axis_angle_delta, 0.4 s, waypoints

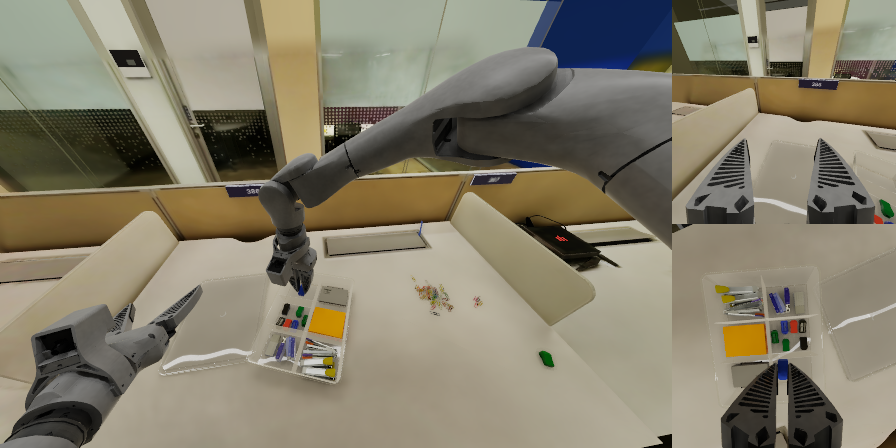R 391 132 113, 0 0 -100, 28 96 0, 17. L 285 411 234, 86 32 -39, 35 -94 0, 119. Base. Camera 56 27 631, 78 0 -62, 0 -100 0

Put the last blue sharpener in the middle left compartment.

right position: -1.2 2.3 -0.6; rotation: -0.01 -0.10 1.00 2.9; gripper: 0.3
left position: 0.0 0.0 0.0; rotation: -0.35 -0.43 -0.83 0.1; gripper: 11.9
base: 0.0 0.0 0.0
